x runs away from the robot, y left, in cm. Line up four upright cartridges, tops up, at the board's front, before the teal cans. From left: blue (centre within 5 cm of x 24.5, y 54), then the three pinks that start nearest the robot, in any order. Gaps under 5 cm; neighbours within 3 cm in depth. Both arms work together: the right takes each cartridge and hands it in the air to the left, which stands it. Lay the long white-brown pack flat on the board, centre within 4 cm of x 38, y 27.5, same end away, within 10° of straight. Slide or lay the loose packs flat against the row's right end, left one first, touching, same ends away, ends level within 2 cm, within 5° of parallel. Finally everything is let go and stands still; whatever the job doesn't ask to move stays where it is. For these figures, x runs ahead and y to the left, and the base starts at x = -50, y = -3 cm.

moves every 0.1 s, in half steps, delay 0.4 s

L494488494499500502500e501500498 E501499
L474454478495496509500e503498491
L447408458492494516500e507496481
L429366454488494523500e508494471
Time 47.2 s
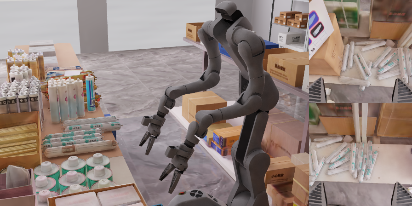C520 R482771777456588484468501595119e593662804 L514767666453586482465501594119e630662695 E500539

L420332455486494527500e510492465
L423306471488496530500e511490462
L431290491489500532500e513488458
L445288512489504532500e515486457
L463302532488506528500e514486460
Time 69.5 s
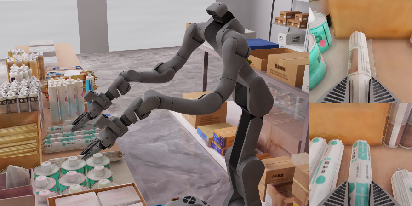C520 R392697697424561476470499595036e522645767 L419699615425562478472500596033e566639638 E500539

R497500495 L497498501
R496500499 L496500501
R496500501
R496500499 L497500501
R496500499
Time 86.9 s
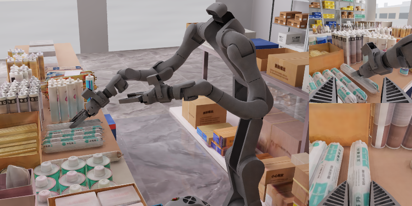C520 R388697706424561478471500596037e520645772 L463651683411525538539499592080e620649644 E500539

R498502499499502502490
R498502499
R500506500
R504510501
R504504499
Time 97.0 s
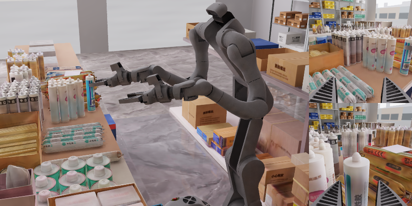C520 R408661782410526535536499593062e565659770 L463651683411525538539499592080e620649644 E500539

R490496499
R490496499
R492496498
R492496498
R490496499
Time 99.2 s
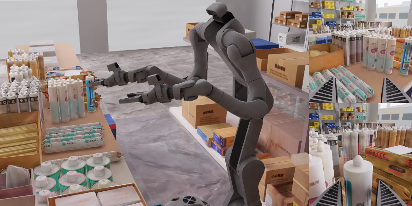C520 R404661783410525535536500593062e561659770 L463651683411525538539499592080e620649644 E500539

R502498501499500502487
R502500501499500502490
R502500501500500500490
R502500501500500500490
R508492494
R517486486
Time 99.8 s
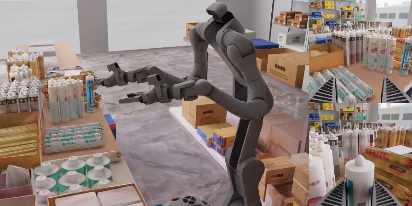C520 R403661783410525535536500593045e561659770 L463651683411525538539499592080e620649644 E500539

R522484482
R523486486
R521486487
R521486486
R523486486
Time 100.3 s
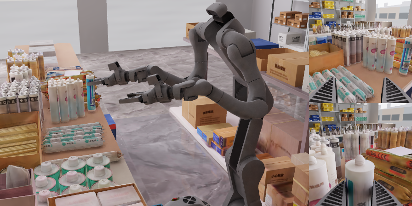C520 R406658780409524534535501594045e563659769 L463651683411525538539499592080e620649644 E500539

R523486486
R521486487
R521486486
R514492494
R508500500
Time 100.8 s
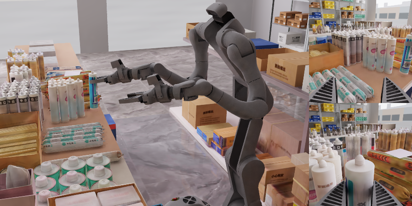C520 R410654776409524534535501594045e565659767 L463651683411525538539499592080e620649644 E500539

R505504504
R503504503
R503502503
R503502503
hold
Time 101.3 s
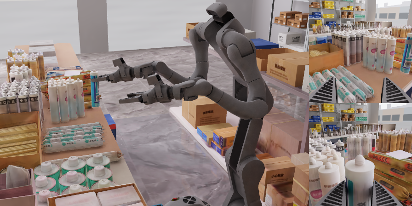C520 R412652774409525534535501593045e566658766 L463651683411525538539499592080e620649644 E500539

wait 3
R496494486500494500490e498502506
R482480449497480503490e490506520
R468458394493460508490e478512539
R468432344494442513490e463514553
R491418305496428513490e452514567
R531414277496416511490e442510579
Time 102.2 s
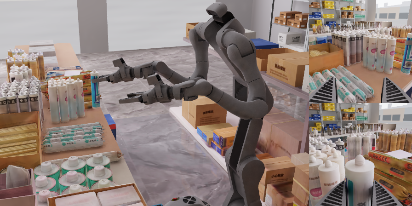C520 R411652770408525529530501595045e565659769 L463651683411525538539499592080e620649644 E500539

R579420269501410511490e439504584
R627434277506408508490e438496586
R667460304510412503490e439490584
R685482348512420502490e445484577
R680498392513430500490e457482566
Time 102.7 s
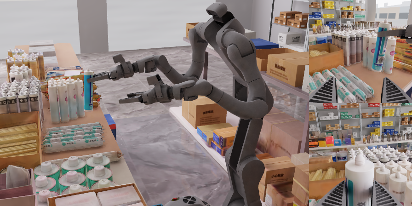C520 R416636719408518464464506593045e555661784 L463651683411525538539499592080e620649644 E500539

R648508434513448500490e466484550
R592506467508470500490e478488531
R539498489502486501490e490494514
R509492497
R500490500
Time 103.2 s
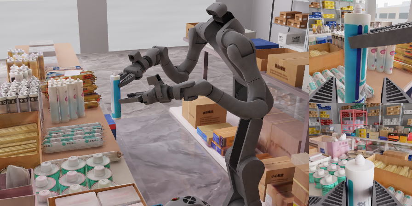C520 R459634682450524417414500552045e545659800 L463651683411525538539499592080e620649644 E500539

R498492501
R498492501
R498492501
R498492499
R500492500
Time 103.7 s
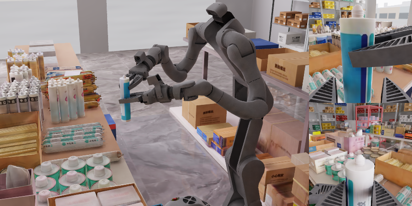C520 R464634680455525414411500546045e543658803 L463651683411525538539499592080e620649644 E500539

R500492500
R501492498
R501494498
R501496498
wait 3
L502500501500500500460
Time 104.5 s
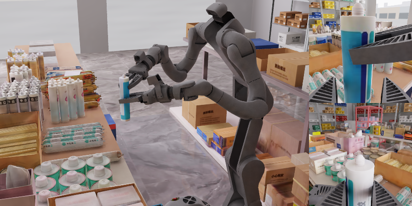C520 R463634680455525414411500546045e543658803 L463651683411525538539499592080e620649644 E500539

L502500501500500500460
L500500500500500500472
L501498504500500500488
L501498504500500500489
L501498502500500500489
L501498502
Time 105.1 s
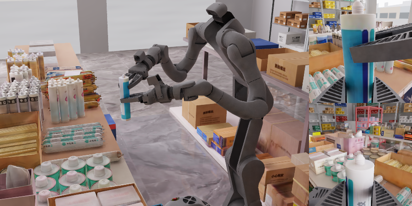C520 R463634680455525414411500546045e542658803 L463652682411525537538500592046e620649645 E500539

L501498502
L501498502
L501498502
L501498502
L501498502
L501498502
L501498502
L501498502
L501498502
L501498502
hold
L501498502
R502498501500500500522
R502498501500500500522
R502500501500500500516
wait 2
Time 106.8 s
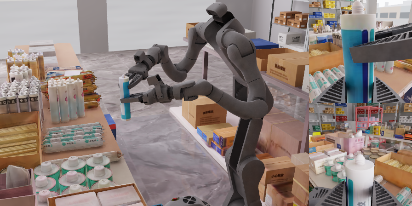C520 R463634680455525414411500546050e542658803 L463652682411525537538499592045e620649645 E500539

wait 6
L493502481500496500490e498500499
L479512431498490499490e497498497
L464524364498478499490e494498494
L459532301496468501490e492496491
L467540253496462501490e492496491
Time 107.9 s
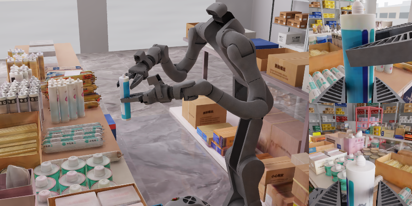C520 R464633680455525414411500546065e543658803 L462652682411526537538499593045e620649644 E500539

L485544221498458501490e490496491
L510546208499454502490e490498493
L539548215499454502490e492498493
L562548237502458501490e492498493
L575548270502462501490e492498493
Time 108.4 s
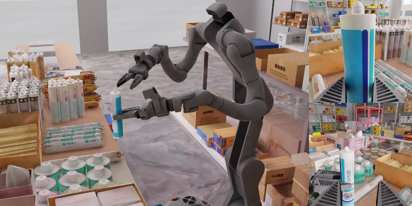C520 R464633680455525414411500546065e543658803 L455661629404526510510501599045e619648643 E500539

L575542318504468501490e493498496
L563534369504476501490e494500498
L540522424502486501490e496500499
L515508471e498500499
L502500494
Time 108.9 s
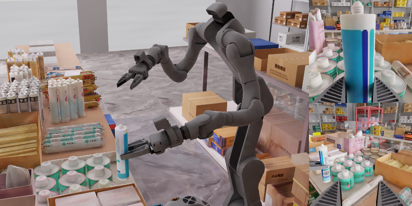C520 R464633680455525414411500546065e543658803 L471673565407526475474500597045e618648641 E500539

L499496498
hold
hold
hold
R449502530498516499500e509504497
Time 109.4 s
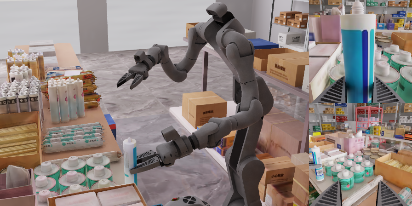C520 R464633680455525414411500546065e544658803 L476676556408526469468499595045e617648641 E500539

R329520621494556500500e539512495
R227558755492598500500e576520498
R330554684493566496500e556514501
R366588739498570493500e565512501
R407556681501550498500e544506501
R426586726506558495500e556506503
R445572720505556497500e549504503
R477550627503532497500e531502501
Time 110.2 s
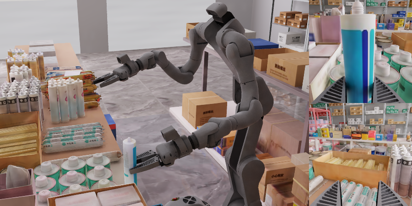C520 R418643728414522454453502588065e554661803 L476675556408526469468499595045e617648641 E500539

R499514525
R499498504
R499498504
R499496502
R499496502
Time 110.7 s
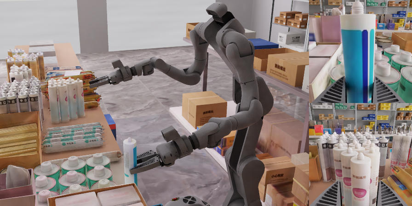C520 R407657764405525484484500599065e562662803 L476675556408526469468499595045e617648641 E500539

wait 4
R488502498 L495504496
R478504497 L490508493
R473502494 L485510493
R481496492 L490504497
R481496492 L494504498
R478498491 L496506501
R478498491 L496508501
R480496492 L496506501
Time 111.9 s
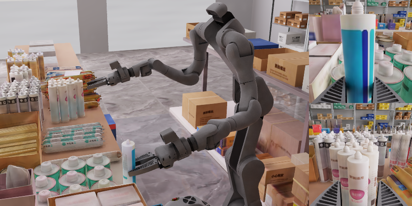C520 R403659765404526485485500599065e560662802 L475677554408526469468499595045e615648640 E500539

R481496492 L497506501
R483496493 L497506503
R485496493 L497506503
R485496493 L497506503
R487496494 L497506503
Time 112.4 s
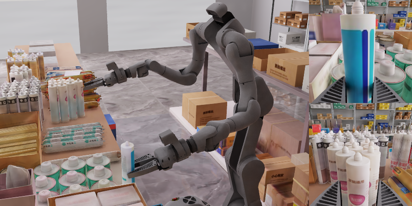C520 R398660764404526485485500599065e556661801 L474678553408525469468499595045e614647639 E500539

R490494493 L497504503
R492494493 L497502503
R492496493 L497504503
R492496493 L499504504
R492494493 L499502504
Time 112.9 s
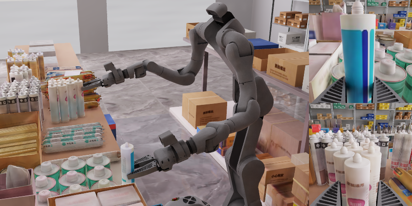C520 R395661763404526485485500599065e554661801 L474679553408525469468499595045e613648639 E500539

R492494493 L499502502
R494494494 L501502503
R494494494
R494494494
R494496494
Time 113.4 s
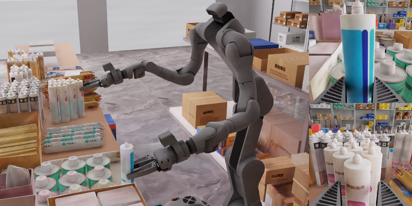C520 R393661763404526485485500599065e552661800 L473679553408525469468499595045e613648639 E500539

R494496494
R494494494
R495494494
R495494494
R494496494
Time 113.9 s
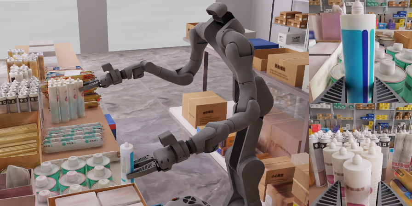C520 R392662763404526485485500599065e551661800 L473679553408525469468499595045e613648639 E500539

R494494494
R495494494
R497494495
R497494495
R497494495
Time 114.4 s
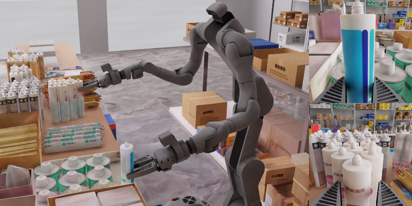C520 R391662763404526485485500599065e550661799 L473679553408525469468499595045e613648639 E500539

R497494495
R499496497
hold
hold
hold
R501498498500500500469 L500500500499500502527
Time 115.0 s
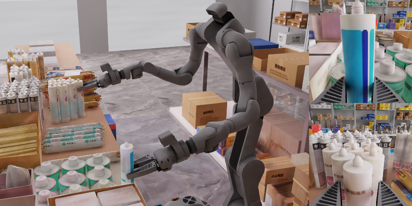C520 R390661762404525485484500599065e550661799 L473679553408525469468499595045e613648639 E500539

R503498499500500500469 L500500500499500502527
R502498501500500500485 L501498498497500501518
R501500503500500500489 L499492497
R501500503500500500489 L499494497
R502498501500500500489 L498496499
hold
R504492501 L510490503
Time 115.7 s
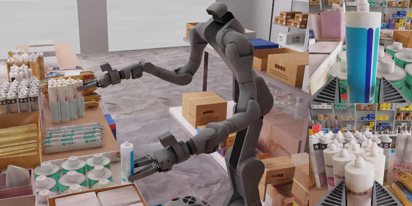C520 R390661762404525484484500599046e550660799 L474680553408525469468499595069e613648640 E500539

R508488500 L519484506
R510488501 L525482508
R511488499 L524482511
R511488499 L526482512
R511488497 L526482510
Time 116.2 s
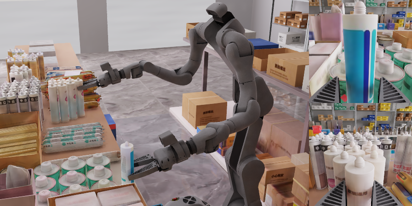C520 R391659762404524484484500599046e550660799 L475678554408525469468500595069e615648640 E500539

R509490499 L520486508
R509490499 L520486510
R509488499 L524482511
R509486499 L526482512
R509484499 L524482511
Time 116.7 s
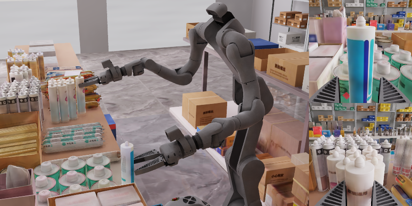C520 R393655761404524484484500599046e550660799 L480674556408525469468500595069e621648643 E500539

R509482499 L524482511
R509482499 L523482513
R507484498 L519486512
R503490497 L512492508
R501496498 L505494506
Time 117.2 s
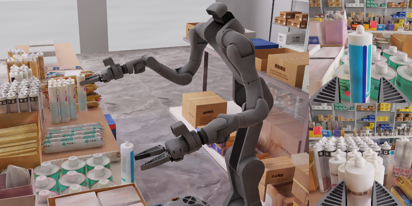C520 R395652761404525484484500599046e549660799 L486670558408525469468500595069e625648645 E500539

L501496503
L501496503
L501496503
L501496503
L500494500
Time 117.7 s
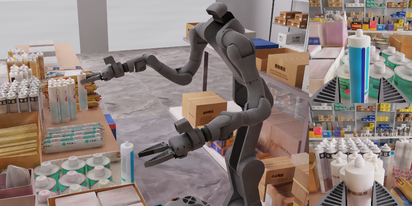C520 R396650761404525485484500599046e549660799 L488669560408525469468500595069e628647646 E500539

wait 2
L484496524501506498500e499500497
L442490593501518498500e492502498
L395482685499534497500e485506500
L377472763499546497500e480510502
L388462821499554497500e475512505
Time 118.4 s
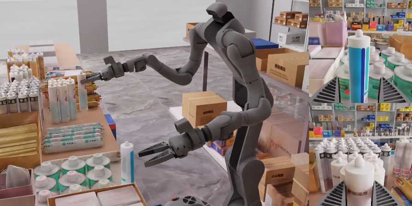C520 R396650761404525484484500599046e549660798 L488669561408525470469499595069e627648646 E500539

L444472696498532499500e486508504
L469468702498532499500e487508507
L478460784500544500500e480512511
L499442807501548503500e479512512
L520448732499536502500e484510510
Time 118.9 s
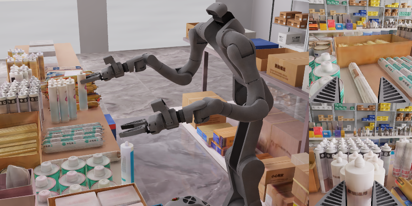C520 R396650761404525485484500599046e549660798 L462662620404526505505500600069e623650647 E500539

L521466636499522502500e490506505
L508484549499508502500e497502503
L501496509
hold
hold
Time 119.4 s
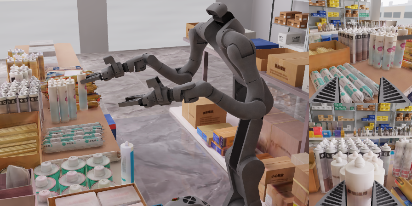C520 R396650761404525485484500599046e549660798 L463652681411526537538499593069e620652649 E500539

hold
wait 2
R519480439499484502490e498498506
R583440293496446505490e488496513
R691410151494402505490e475490520
R644436268499432504490e481492513
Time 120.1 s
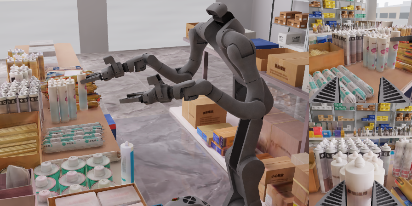C520 R396650761404525485484500599046e548660799 L463651682411526537538499592069e619652649 E500539

R698452297503430503490e479490514
R783466278506412500490e477490520
R709476351504438499490e483492514
R601492450505472504490e489494509
R551500476504486501490e496498505
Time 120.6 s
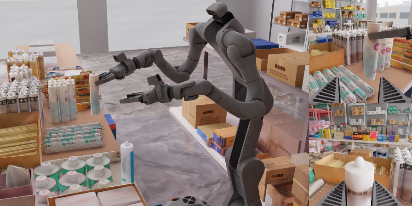C520 R430637703428523434433501574046e545659801 L463651682411526537538499592069e619652649 E500539

R529500488500492500490
hold
hold
R498496499
R498496499
